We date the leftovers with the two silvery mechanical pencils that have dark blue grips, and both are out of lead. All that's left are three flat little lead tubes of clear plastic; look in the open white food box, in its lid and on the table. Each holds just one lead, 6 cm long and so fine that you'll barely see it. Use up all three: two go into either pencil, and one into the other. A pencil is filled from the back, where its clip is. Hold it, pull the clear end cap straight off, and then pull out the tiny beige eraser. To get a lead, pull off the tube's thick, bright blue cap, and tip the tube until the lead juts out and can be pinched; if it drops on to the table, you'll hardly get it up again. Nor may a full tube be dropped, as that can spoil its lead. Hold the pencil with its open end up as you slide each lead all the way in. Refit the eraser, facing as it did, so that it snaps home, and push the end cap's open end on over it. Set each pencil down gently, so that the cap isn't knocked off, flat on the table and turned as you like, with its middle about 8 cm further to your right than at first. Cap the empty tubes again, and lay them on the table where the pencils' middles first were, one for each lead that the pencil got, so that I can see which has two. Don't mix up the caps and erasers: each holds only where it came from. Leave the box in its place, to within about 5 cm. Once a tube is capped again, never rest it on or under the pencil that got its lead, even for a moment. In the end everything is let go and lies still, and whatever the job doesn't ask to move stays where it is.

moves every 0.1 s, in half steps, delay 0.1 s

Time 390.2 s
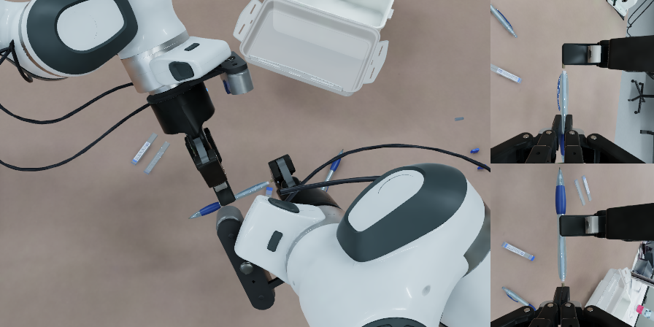C565 R519658316484570570461431561003e616536252 L500662309539569439516430430008e373564310

hold
hold
hold
hold
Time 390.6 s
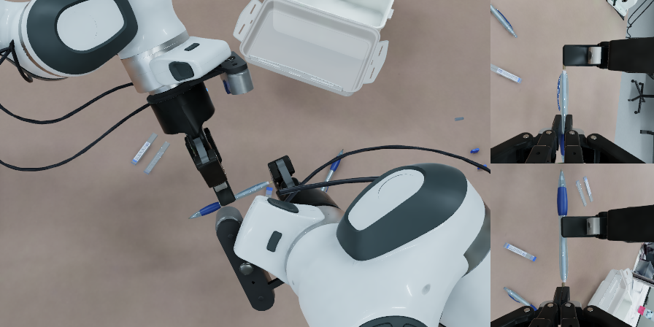C565 R519659315484570569461431561003e616536252 L500662309539569439516430430008e373564310

hold
L502500499
hold
hold
hold
hold
hold
hold
hold
L500502500
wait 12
L502500499
hold
hold
hold
hold
hold
hold
hold
hold
hold
hold
hold
L501500502
L501498502
hold
hold
hold
hold
hold
hold
hold
hold
hold
hold
L500498503
hold
hold
hold
hold
hold
L499498498
L500498500
L502498499
L503498500
hold
hold
hold
hold
hold
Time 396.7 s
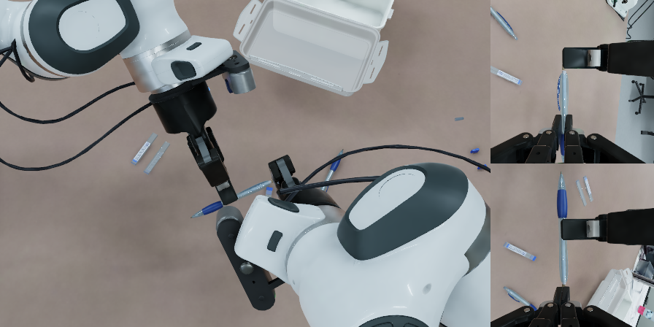C565 R519658315484570569461431561003e616536252 L501662309539570440516430430008e374564310

hold
hold
hold
hold
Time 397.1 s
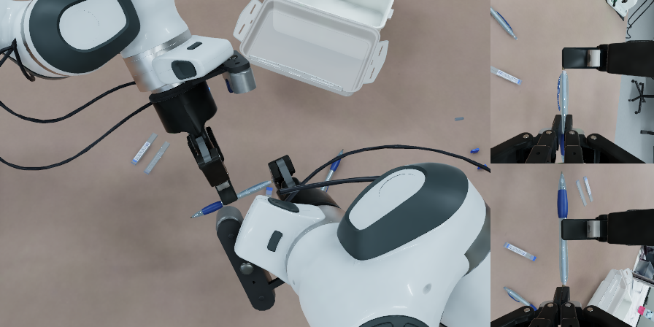C565 R519658315484570569461431561003e616536252 L501662309539570440516430430008e374564311

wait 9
L502500499
L503500500
hold
hold
hold
hold
hold
hold
R519496510
R538494517
R564490530493498501498
R582486538487496500498
R579484538486498499498
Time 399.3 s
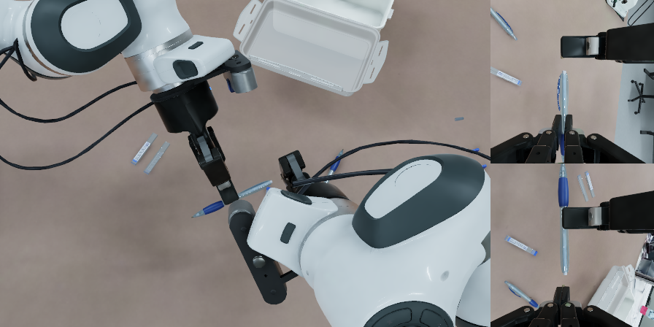C565 R523659318484572567461433563003e619535250 L502662309539569439516430430008e374564311

R585482539482498500498
R584484534479498500498
R581486531476498499498
R563490525483498499498
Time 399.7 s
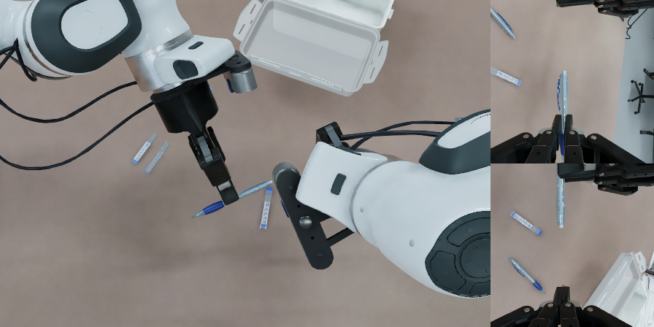C565 R535656324483579559459440569003e626534246 L502662309539569439516430430008e374564311

R556492520486498499498
R546498514487498500498
R542500512486498499498
R537502510487498497498
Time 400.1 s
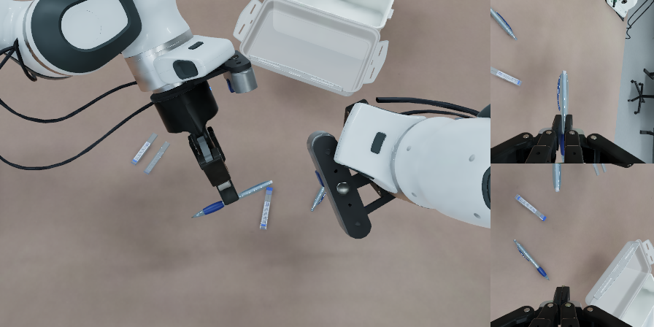C565 R543654328482584552459446573003e631533243 L502662309539569439516430430008e374564311

R532502507490500498498
R525504502492500496498
R521504500493500498498
R520504499493498498498
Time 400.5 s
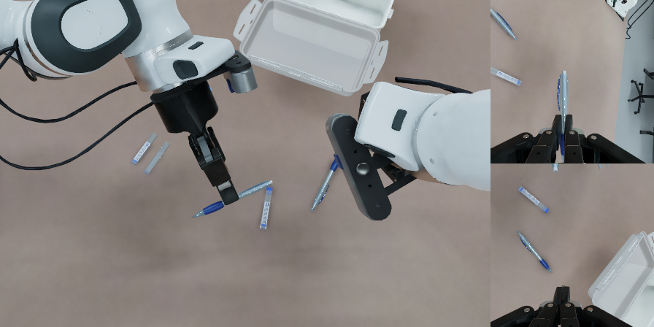C565 R548654330482586548459449576003e634533242 L502662309539569439516430430008e374564311

R521504500493498498498
R521504500492498496498
R514504498495500497498
R509504495
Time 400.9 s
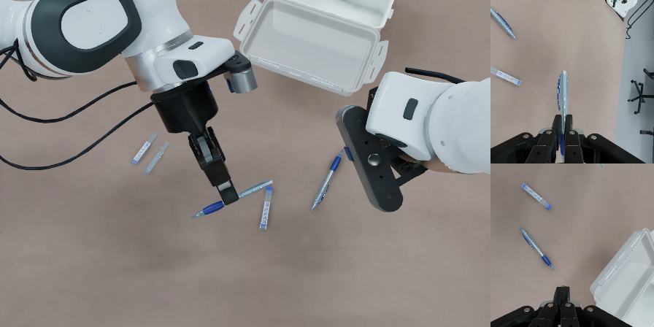C565 R550654331482587546458451577003e635533242 L502662309539569439516430430008e374564311

R505506493
R505508493
R505508493
R505508493
R506506495
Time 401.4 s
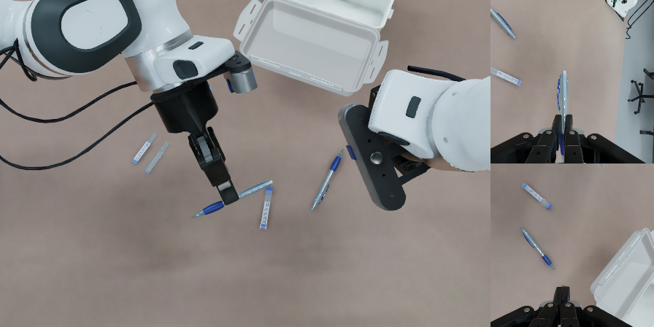C565 R551654331481587545458452577003e636533242 L502662309539569439516430430008e374564311

R506504498
R503502500
hold
hold
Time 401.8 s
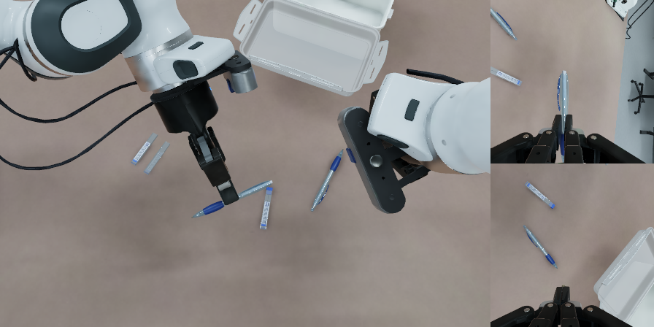C565 R551654330483588544458453578003e636533242 L502662309539569439516430430008e374564311

hold
hold
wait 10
R509518495492496496498
R518536493484492493498
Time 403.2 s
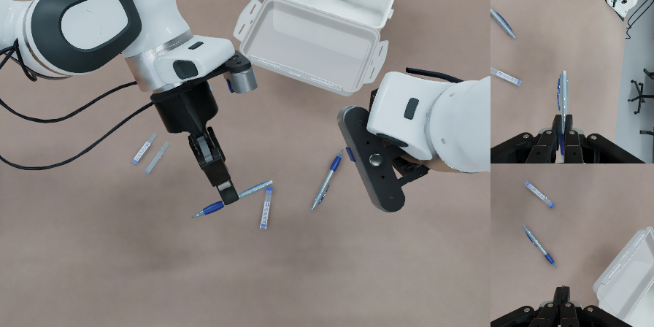C565 R551654331483588544458453577003e636533242 L502662309539569439516430430008e374564311

R528562487474488488498
R536586480466486484498
R529582481470488486498
R528590484469488485498
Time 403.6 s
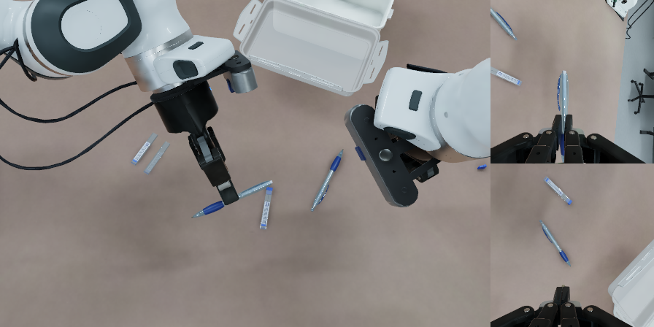C565 R556659329486594532451465580003e637533246 L502662309539569439516430430008e374564311

R530594486469486482498
R523580493474488485498
R524584498473488483498
R527588501470488480498
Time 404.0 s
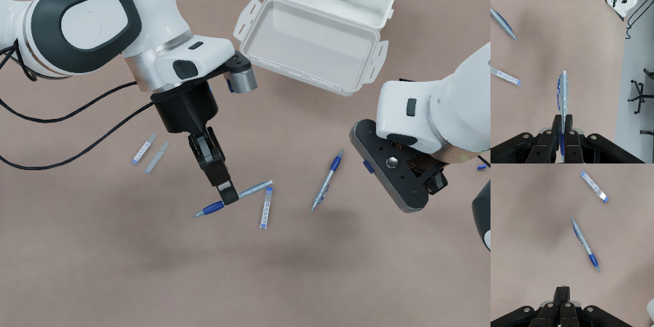C565 R561670325491598516444481580003e633533251 L502662309539569439516430430008e374564311

R524578503475490482498
R516584510481492484498
R512588514487496488498
R509584514491498489498
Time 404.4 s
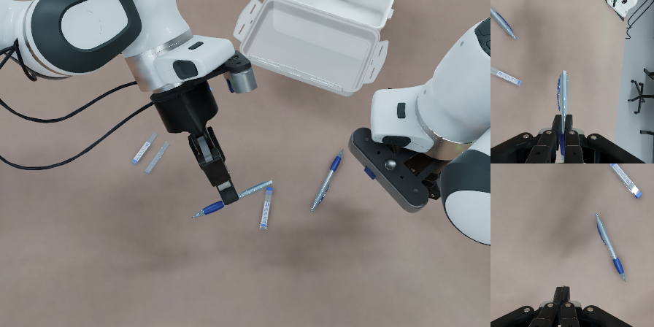C565 R565679323496600503438496578003e625535257 L501662309539569439516430430008e374564311

R506580516495498491498
R500570518
R497562518
R494556515
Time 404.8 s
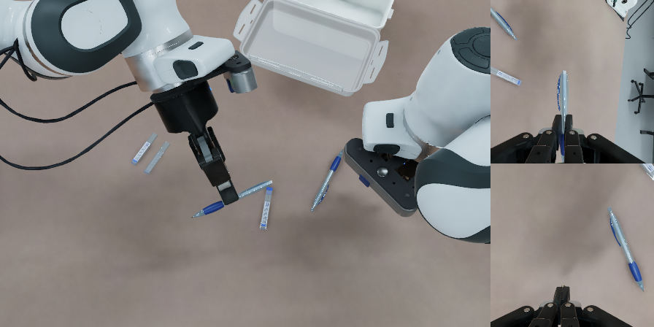C565 R566688323500600498437501578003e617537262 L501662309539569439516430430008e374564311

R496544514
R497540515
R499538514
R499538514
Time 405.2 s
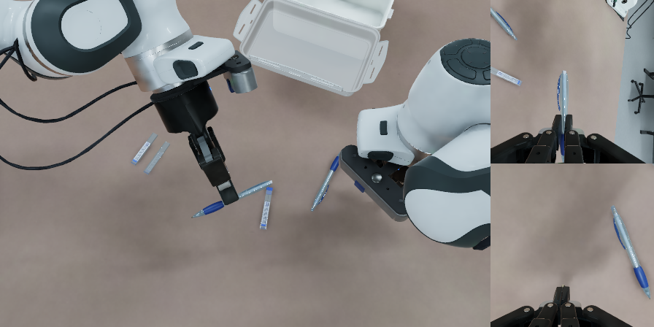C565 R566692322500600498437501577003e614539264 L501662309539569439516430430008e374564311

R500536516
R500534516
R501534517
R501532517
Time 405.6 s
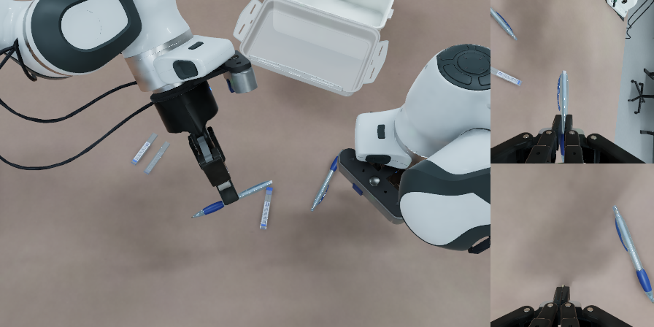C565 R565694322500600498436501577003e612539264 L501662309539569439516430430008e374564311

R503532516
R503530516
R503526516
R503524516
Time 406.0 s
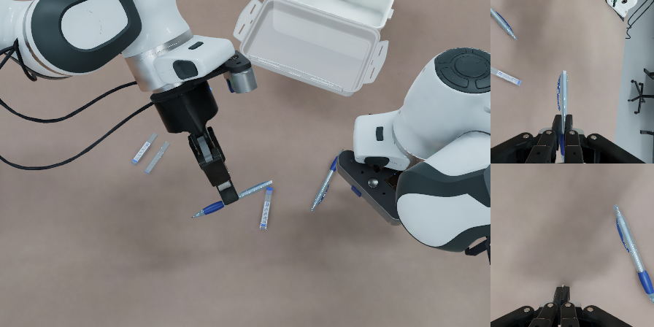C565 R565695322500600498436501577003e611540265 L501662309539569439516430430008e374564311

R501522517
R503522516
R502522514
R503518510
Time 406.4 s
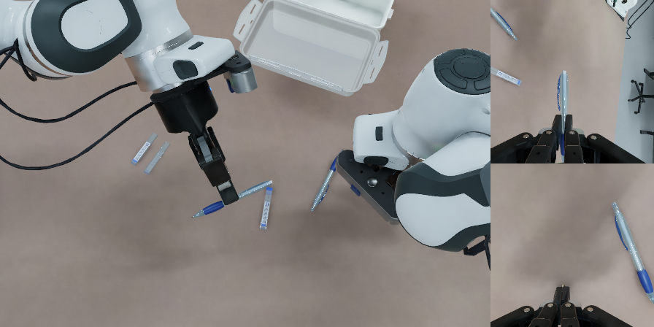C565 R565696323500600499437501578003e610540266 L501662309539569439516430430008e374564311

R500510506
hold
R497496500
R500500500
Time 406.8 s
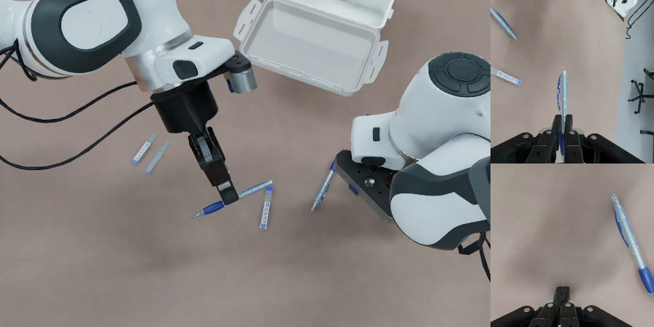C565 R566699325501600500437501578003e608542268 L501662309539569439516430430008e374564311

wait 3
R502498496
R502496493
R502496493
R503496495
R503496495
R502496493
R502496493
R503496495
R503496495
R503496495
R503496495
R503496495
R503496495
R503496495
R503496495
R503496495
R503496495
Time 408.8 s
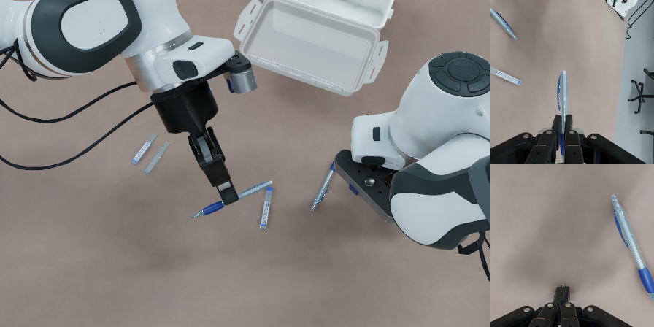C565 R566699325501600499437501578003e608542268 L501662309539569439516430430008e374564311

R500496497
R500496500
R498496504
R498496504
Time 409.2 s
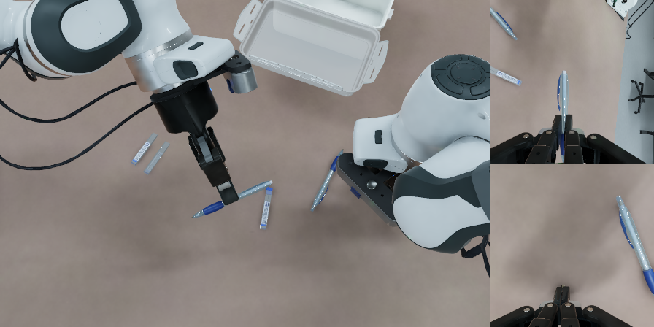C565 R566699323501600499437501578003e608541268 L501662309539569439516430430008e374564311

R497496505
R497496505
R497496505
R498496504
R498498504
hold
R500500503500502500514
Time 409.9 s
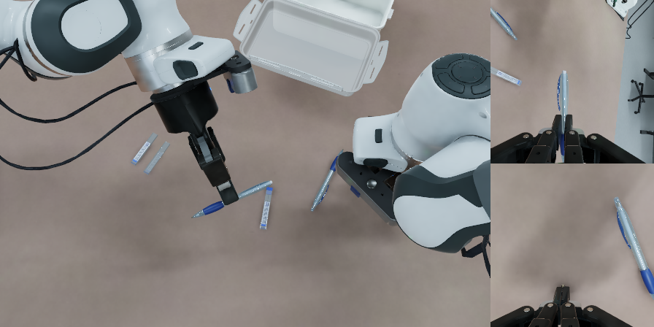C565 R566698324500600500437501578003e608541267 L501662309539569439516430430008e374564311

R500500503500502500510
R500500503500502500509
hold
hold
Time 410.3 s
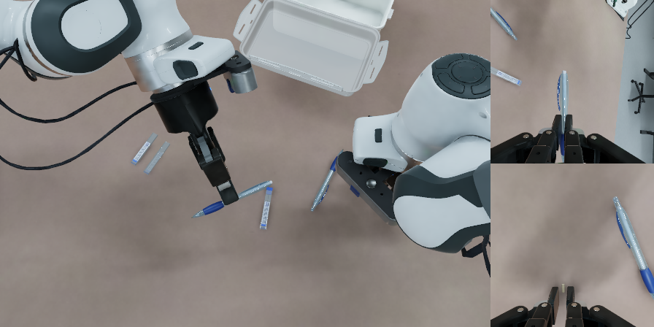C565 R566698324500600500438501578013e609541267 L501662309539569439516430430008e374564311

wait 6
R503502503
R505502503
R505502503
R505502503
R504502502
hold
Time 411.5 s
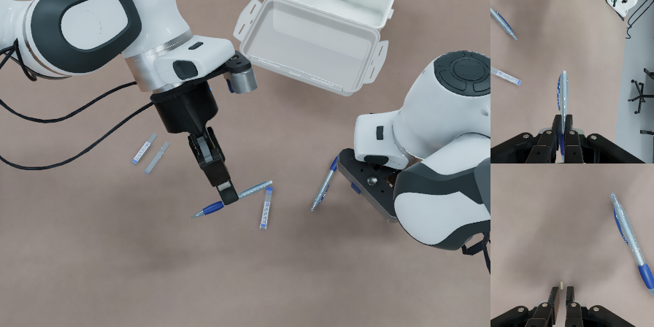C565 R566698325500600500438500579013e609541268 L501662309539570439516430430008e374564311

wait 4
R502504499
R502504499
R502504499
R503504497
R502506496
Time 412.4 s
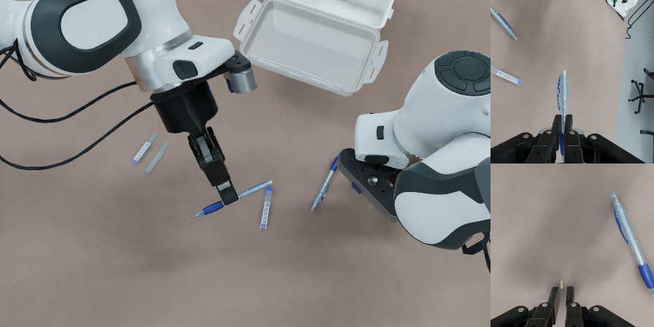C565 R566698325500600500438500578013e609541268 L501662309539570439516430430008e374564311

R502506496
R502506496
R502506496
R502506496
R502506496
R500506497
R499504498
R497504500
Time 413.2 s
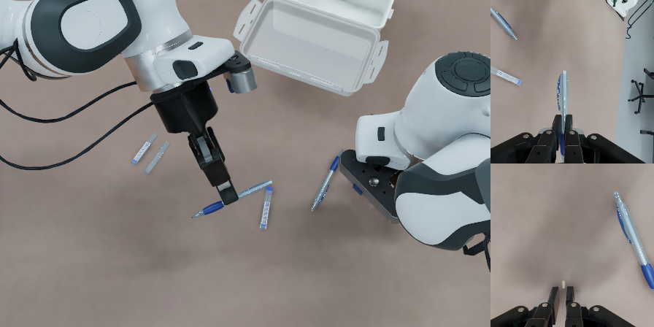C565 R567698324501600499438501578013e609541268 L501662309539570439516430430008e374564311

hold
hold
hold
hold
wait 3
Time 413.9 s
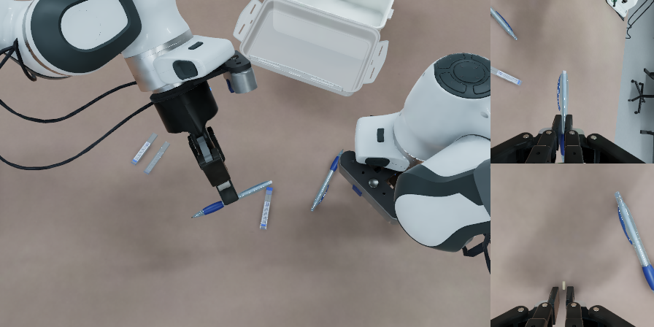C565 R567699324500600500438501578013e608541268 L501662309539570439516430430008e374564311

hold
hold
hold
hold
R500502500
hold
hold
hold
hold
hold
hold
R500504500
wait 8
R500502500
hold
hold
hold
hold
hold
hold
hold
R500502500500498500494
R500502500500498500494
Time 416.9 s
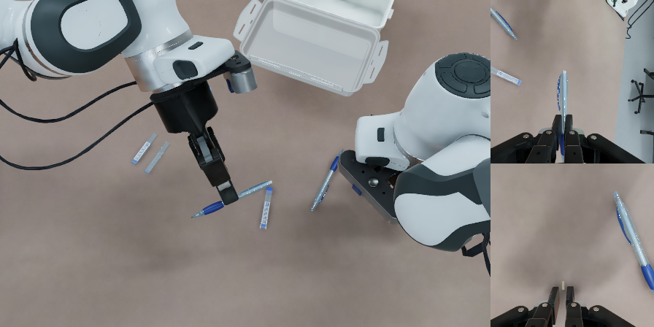C565 R567699324500600500438500578012e608541268 L501662309539570439516430430008e374564311

R500502500500500500490
R502502499499500498495
hold
hold
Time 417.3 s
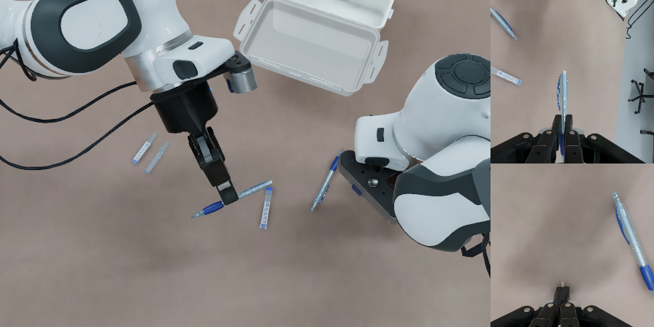C565 R566699325500600500437500578002e608542268 L501662309539570439516430430008e374564311

R503500497
R503500497
R503500497
R503500497
R503500497
R503500497
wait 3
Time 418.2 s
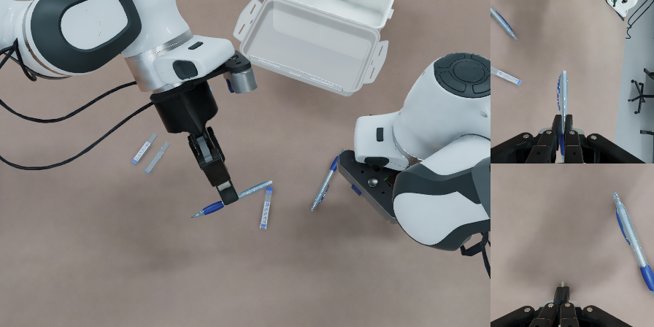C565 R566699325500600500437500578002e608542268 L501662309539570439516430430008e374564311

hold
R502496499
R502492499
R502488499
R503486500
R503486500
